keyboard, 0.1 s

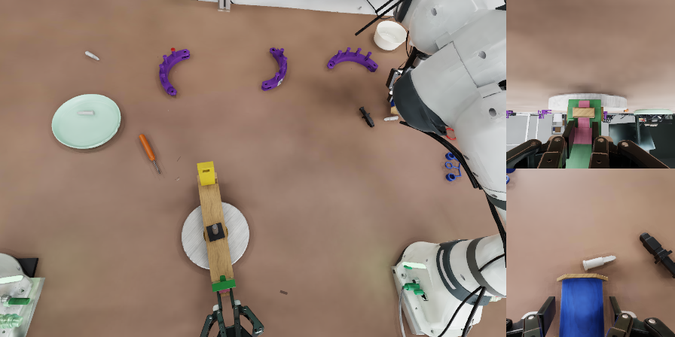R 571 676 559, -4 89 -45, -100 0 8, 64. L 6 647 -37, -20 38 90, -98 0 -21, 23. Camera 706, 10 92 39, 99 -10 0

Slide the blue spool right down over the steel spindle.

R> x1 L> x23
